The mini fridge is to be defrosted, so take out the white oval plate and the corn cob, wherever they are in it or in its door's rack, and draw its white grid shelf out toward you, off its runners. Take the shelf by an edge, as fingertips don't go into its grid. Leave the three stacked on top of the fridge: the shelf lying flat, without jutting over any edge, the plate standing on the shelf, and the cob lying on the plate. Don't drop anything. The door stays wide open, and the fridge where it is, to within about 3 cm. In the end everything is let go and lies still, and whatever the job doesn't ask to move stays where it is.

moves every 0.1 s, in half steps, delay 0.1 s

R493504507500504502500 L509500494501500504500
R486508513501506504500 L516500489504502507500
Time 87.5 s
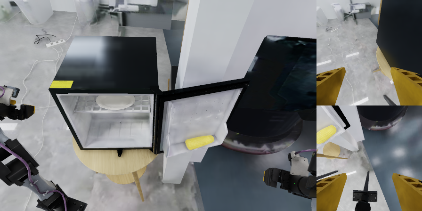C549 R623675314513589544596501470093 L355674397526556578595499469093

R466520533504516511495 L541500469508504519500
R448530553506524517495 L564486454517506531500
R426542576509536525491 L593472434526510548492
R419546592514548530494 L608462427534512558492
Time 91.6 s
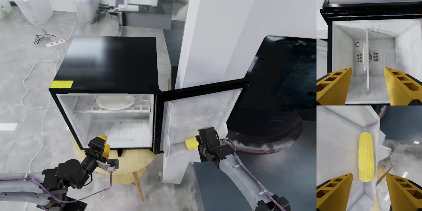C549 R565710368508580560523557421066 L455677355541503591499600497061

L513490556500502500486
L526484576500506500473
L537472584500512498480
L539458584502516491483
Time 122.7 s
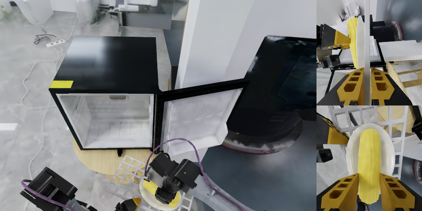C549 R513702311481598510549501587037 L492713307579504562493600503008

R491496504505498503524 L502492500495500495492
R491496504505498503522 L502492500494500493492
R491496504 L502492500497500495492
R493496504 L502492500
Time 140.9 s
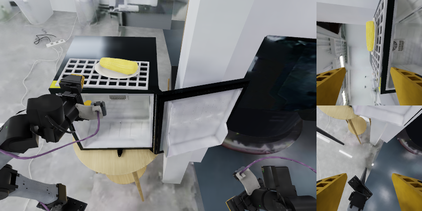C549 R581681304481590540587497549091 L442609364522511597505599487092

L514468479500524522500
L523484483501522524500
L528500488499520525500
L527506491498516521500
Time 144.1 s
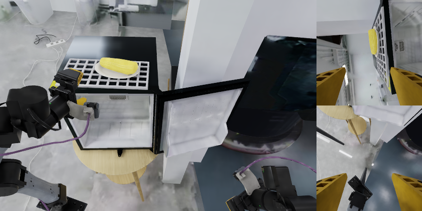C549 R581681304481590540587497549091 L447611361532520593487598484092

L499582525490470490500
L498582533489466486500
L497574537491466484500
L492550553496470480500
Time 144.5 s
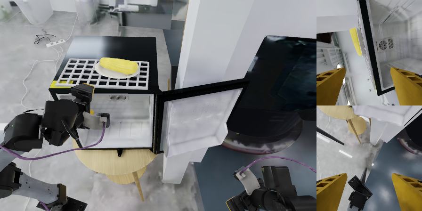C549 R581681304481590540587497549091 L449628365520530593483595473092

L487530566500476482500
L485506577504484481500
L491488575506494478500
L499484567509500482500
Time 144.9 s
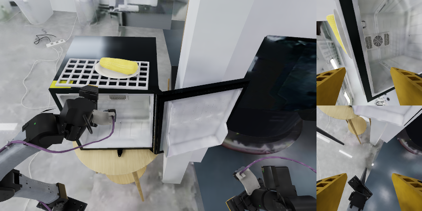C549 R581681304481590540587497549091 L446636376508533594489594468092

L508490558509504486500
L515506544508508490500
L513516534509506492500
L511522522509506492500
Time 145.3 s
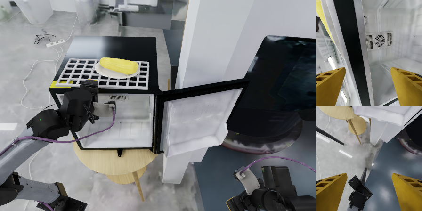C549 R581681304481590540587497549091 L446639384509533594492594468092

L503526514509504492500
L500540512
L498556513
L496572513495500507500
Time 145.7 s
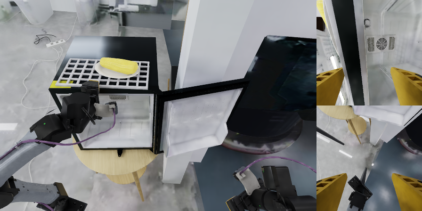C549 R581681304481590540587497549091 L447640385514524596500597476093

L495588513490498512500
L495586513487498517500
L494590511484496522500
L493590514480496524500
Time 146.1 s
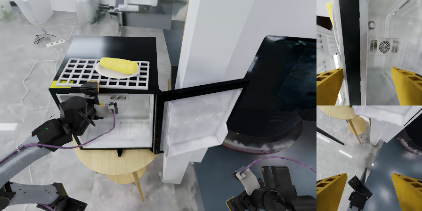C549 R581681304481590540587497549091 L448640385517517597506598482093

L491590518479496527500
L491590526477496527500
L489590537477494527500
L491588545477494527500
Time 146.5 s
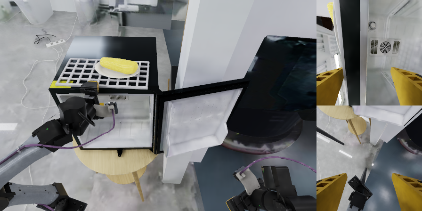C549 R581681304481590540587497549091 L447640387518516597506598482093

L489586547477494525500
L492586551477494525500
L496584550476496523500
L498584549476498523500
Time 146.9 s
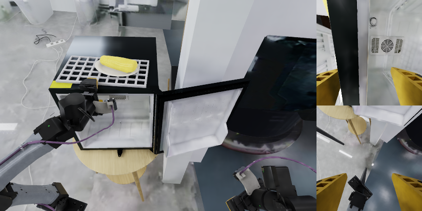C549 R581681304481590540587497549091 L445640392515516598505598483093

L498582549476498523500
L499582547476498521500
L501582547476500521500
L501582536476500521500
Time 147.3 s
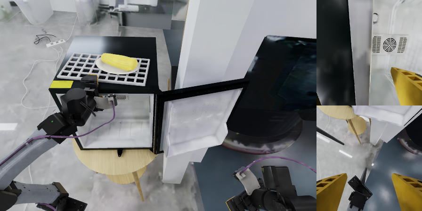C549 R581681304481590540587497549091 L445640397514516598505599484093

L503584526474500522500
L503578516473500520500
L502574512473500520500
L503556504475500519500
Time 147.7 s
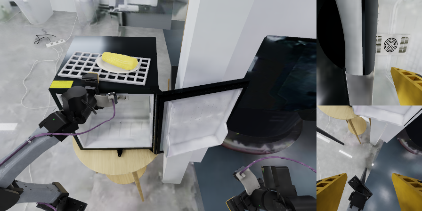C549 R581681304481590540587497549091 L445640398514516598504598483093

L504544497475500519500
L506534491475500519500
L505520487479498517500
L506504480482500514500
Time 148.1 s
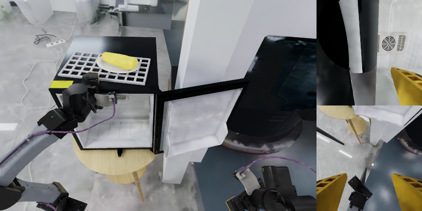C549 R581681304481590540587497549091 L445640398513523597499597477093

L503490475486500511500
L498482478491498506500
L492474481495496503500
L491474484498494500500
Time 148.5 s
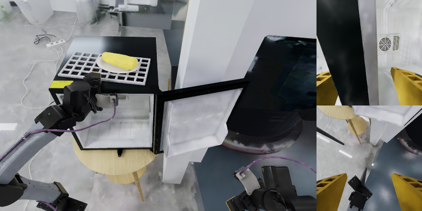C549 R581681304481590540587497549091 L447637394515529595494596472093

L493474483498494500500
L492482481500494500500
L492488479500492500500
L491492486500492500500
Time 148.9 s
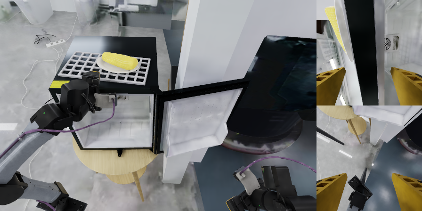C549 R581681304481590540587497549091 L447635391515530594493595471093

L488490490502492498500
L483484497504492497500
L485482499505492495500
L485482499505492495500
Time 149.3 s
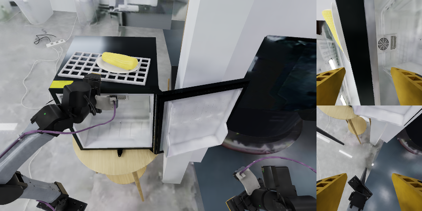C549 R581681304481590540587497549091 L448636390514531594492595470093

L485482499505494495500
L489482498503494495500
L491484498503496495500
L493488497
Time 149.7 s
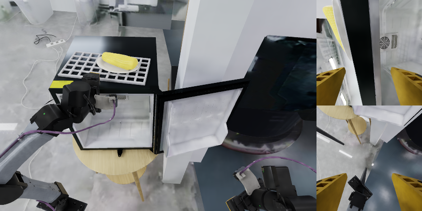C549 R581681304481590540587497549091 L446634390512529595495596471093

hold
hold
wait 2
L502502481
L503504463
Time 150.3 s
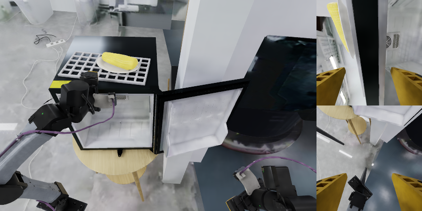C549 R581681304481590540587497549091 L446634389512529595495596471093

L501506433
L495510413
L489512406499496504500
L486512409499494506500
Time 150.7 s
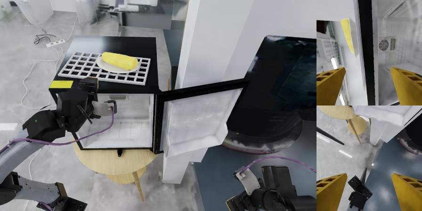C549 R581681304481590540587497549091 L449631375518527595497596474093

L483480428504496507500
L481444445509500506500
L476408462515504501500
L482402471515506503500
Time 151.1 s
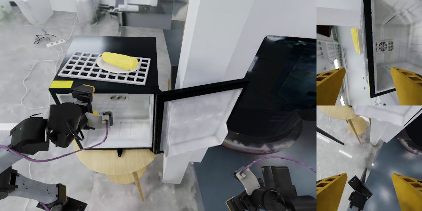C549 R581681304481590540587497549091 L448622363523521595499598478093

L495418476513508512500
L506436480511510516500
L511458485510510520500
L510470488508508521500
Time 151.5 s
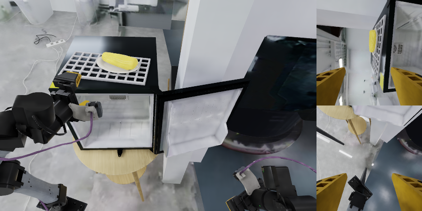C549 R581681304481590540587497549091 L446606359529513595503599485093

L509482492506506519500
L511492496504504520500
L515506501502502520500
L517512503502502518500
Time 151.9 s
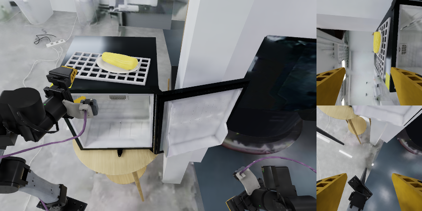C549 R581681304481590540587497549091 L445601357531511594502599488093

L517516503501500516500
L515516503501500514500
L515514503501500514500
L517516503501502514500
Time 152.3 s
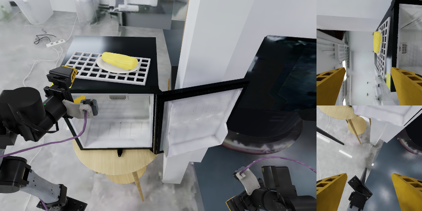C549 R581681304481590540587497549091 L446601357531511594500599488093

L515514503500502512500
L513512502500500510500
L508504500
L504502501
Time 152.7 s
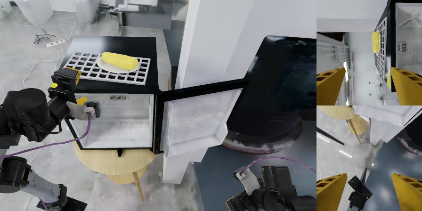C549 R581681304481590540587497549091 L447603358531513594494599488093

hold
L496496499
L496496499
L496496499
L496496499
L496496499
L496496499
L496498501
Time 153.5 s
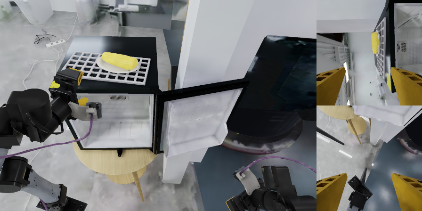C549 R581681304481590540587497549091 L448603358531513594493599488093

hold
hold
hold
hold
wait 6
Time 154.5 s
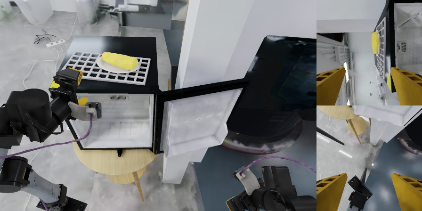C549 R581681304481590540587497549091 L448604358531513594493599488093

hold
hold
hold
hold
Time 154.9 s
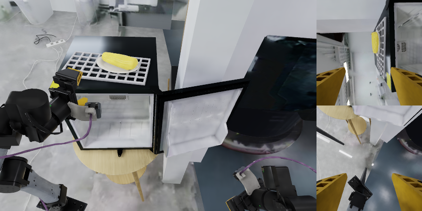C549 R581681304481590540587497549091 L447603358531513594493599488093

done
